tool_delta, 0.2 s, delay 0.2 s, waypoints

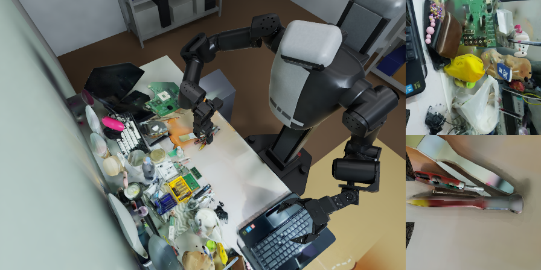R -2 1020 598, 0 100 0, 79 0 -61, 49. L 285 891 152, -77 58 -26, -32 0 95, 92. Camera 1085, 0 85 53, 100 0 0

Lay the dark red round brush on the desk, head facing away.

R501500509500500499487
